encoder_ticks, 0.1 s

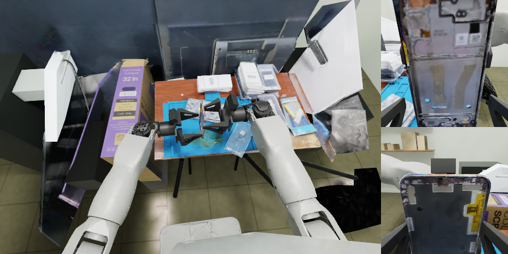R joints -5 -9 5 86 -9 0 86, 508 -38 212, 0 100 0, 100 0 -1, 74. L joints 9 18 -24 -80 20 -9 71, 507 -14 165, 1 -100 0, -100 -1 1, 89. Torso joints -203. Base. Head -7 62. Camera 167 54 808, 46 -5 -89, -12 -99 0
1995,1942,2107,3022,1941,2053,3023,74,2146,2256,1779,1143,2277,1946,2853,89,-203,0,0,2048,1969,2757

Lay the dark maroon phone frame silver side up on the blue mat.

1995,1942,2107,3022,1941,2053,3023,69,2147,2254,1778,1143,2273,1947,2849,89,-203,0,0,2048,1969,2757
